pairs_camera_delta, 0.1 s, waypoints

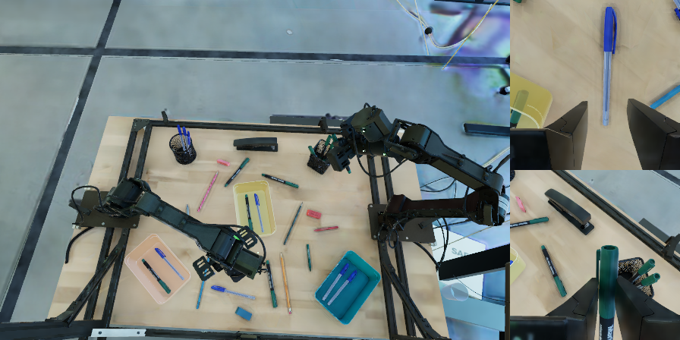R 247 -79 888, -42 -12 90, 76 -59 27, 10. L -83 257 921, 1 34 94, -81 55 -19, 27. Camera 1039, 1 -42 -91

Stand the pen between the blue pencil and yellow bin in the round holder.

R: position x=+4 y=-21 z=+12 rotation rx=+15.1 ry=-7.1 rz=+8.4 grip=-10 | L: position x=+7 y=+18 z=+16 rotation rx=-0.1 ry=+0.2 rz=-0.1 grip=-1
